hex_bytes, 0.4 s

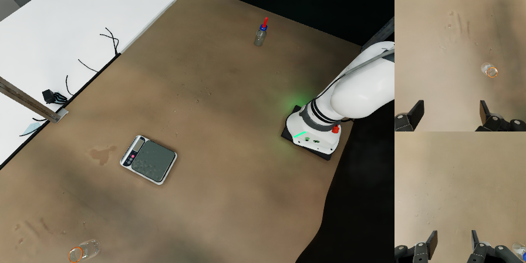R 108 391 693, -21 98 3, 43 7 90, 54. L -481 386 -229, 2 100 1, 73 -2 69, 81. Camera 762, 0 93 38, 100 0 0

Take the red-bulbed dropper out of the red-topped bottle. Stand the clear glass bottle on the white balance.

4A9BD3996883A5D69C65F7709BFB398078B694C192
